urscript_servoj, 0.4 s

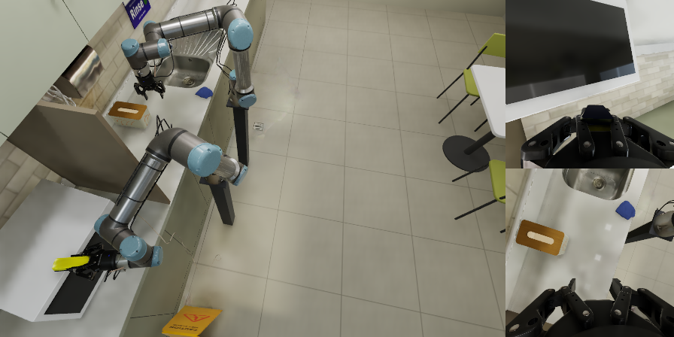R joints 121 -87 89 -92 -90 -78, 373 73 309, -1 -1 -100, -95 -32 1, 79. L joints 158 -66 89 -27 -219 190, 335 932 317, 96 29 4, -29 93 22, 41. Camera -353 928 1293, 10 -47 -87, -98 -21 0
servoj([2.1111, -1.5186, 1.5590, -1.6098, -1.5722, -1.3604]) # right
rq_move(24) # right
servoj([2.7583, -1.1503, 1.5509, -0.4657, -3.8190, 3.3099]) # left
rq_move(136) # left

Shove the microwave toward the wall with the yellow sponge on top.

servoj([2.7068, -1.1311, 1.4383, -0.2012, -3.8937, 3.2955]) # left
rq_move(254) # left
